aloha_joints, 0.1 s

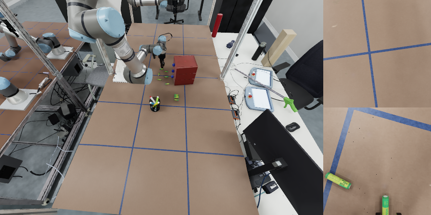R joints 19 -31 71 -88 102 -120, 354 101 37, 0 0 -100, -28 96 0, 26. L joints -87 -85 -109 -90 -133 -3, 479 746 289, 12 2 -99, -17 -99 -4, 88. Camera 431 -1133 1009, -4 58 -82, 100 6 0
[-1.526, -1.481, -1.903, -1.579, -2.327, -0.051, 1.00, 0.329, -0.534, 1.243, -1.543, 1.787, -2.095, 0.30]

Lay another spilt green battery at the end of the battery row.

[-1.526, -1.481, -1.903, -1.579, -2.327, -0.051, 1.00, 0.317, -0.544, 1.220, -1.509, 1.779, -2.086, 0.30]
